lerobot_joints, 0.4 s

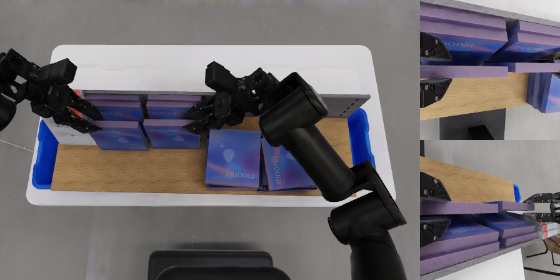R joints -43 -19 40 -99 -4 54 72, 451 67 244, -8 76 -64, 99 -1 -14, 25. L joints -71 67 -71 -86 24 17 -84, 446 310 245, -14 -50 -85, -99 1 15, 25. Camera 165 3 1002, 30 1 -95, 2 -100 0
{"right_j1.pos": -43.3, "right_j2.pos": -18.9, "right_j3.pos": 40.0, "right_j4.pos": -98.8, "right_j5.pos": -3.6, "right_j6.pos": 54.3, "right_j7.pos": 71.7, "right_grip.pos": 24, "left_j1.pos": -70.5, "left_j2.pos": 66.6, "left_j3.pos": -71.2, "left_j4.pos": -86.4, "left_j5.pos": 24.3, "left_j6.pos": 16.8, "left_j7.pos": -84.3, "left_grip.pos": 24}

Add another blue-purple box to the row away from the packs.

{"right_j1.pos": -48.2, "right_j2.pos": -18.7, "right_j3.pos": 40.3, "right_j4.pos": -92.0, "right_j5.pos": -7.3, "right_j6.pos": 54.2, "right_j7.pos": 75.1, "right_grip.pos": 25, "left_j1.pos": -74.3, "left_j2.pos": 58.9, "left_j3.pos": -72.2, "left_j4.pos": -72.8, "left_j5.pos": 22.0, "left_j6.pos": 15.7, "left_j7.pos": -93.3, "left_grip.pos": 24}
